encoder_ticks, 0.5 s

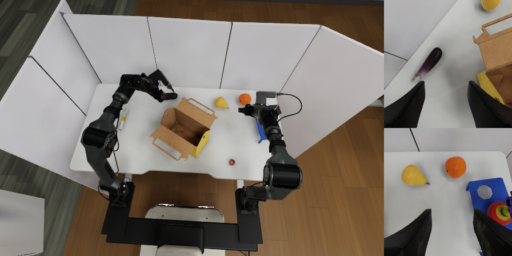R joints -4 82 -59 0 29 -2, 398 -317 234, 65 -1 -76, 0 -100 1, 50. L joints -12 104 -95 -13 53 46, 458 148 275, 48 -32 -82, -76 -62 -21, 50. Camera -153 -38 1067, 46 2 -89, 5 -100 1
2004,2986,1378,2050,2377,2026,50,1915,3227,967,1900,2645,2571,50

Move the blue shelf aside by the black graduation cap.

1653,3017,1286,2454,2557,1397,80,1971,3509,791,1871,2563,2971,61
